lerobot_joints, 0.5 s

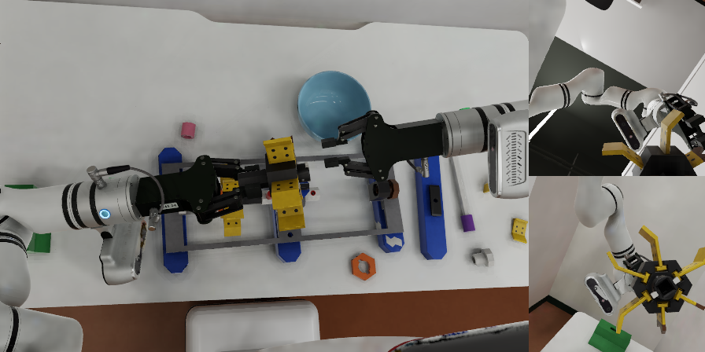R joints 43 77 44 69 -23 62 -133, 315 3 336, -7 95 -30, 85 22 48, 20. L joints -25 -100 -78 -18 35 -117 278, 271 119 357, 7 -96 29, 87 -8 -49, 22. Camera 153 197 892, 23 -17 -96, -5 -98 17
{"right_j1.pos": 43.1, "right_j2.pos": 76.6, "right_j3.pos": 43.6, "right_j4.pos": 68.6, "right_j5.pos": -22.9, "right_j6.pos": 62.0, "right_j7.pos": -133.3, "right_grip.pos": 35, "left_j1.pos": -25.4, "left_j2.pos": -100.3, "left_j3.pos": -78.1, "left_j4.pos": -17.8, "left_j5.pos": 34.8, "left_j6.pos": -117.4, "left_j7.pos": 278.4, "left_grip.pos": 38}

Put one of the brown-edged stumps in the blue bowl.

{"right_j1.pos": 43.8, "right_j2.pos": 75.8, "right_j3.pos": 42.9, "right_j4.pos": 78.8, "right_j5.pos": -23.9, "right_j6.pos": 52.8, "right_j7.pos": -128.8, "right_grip.pos": 36, "left_j1.pos": -25.4, "left_j2.pos": -100.3, "left_j3.pos": -78.0, "left_j4.pos": -17.8, "left_j5.pos": 34.7, "left_j6.pos": -117.3, "left_j7.pos": 278.4, "left_grip.pos": 0}
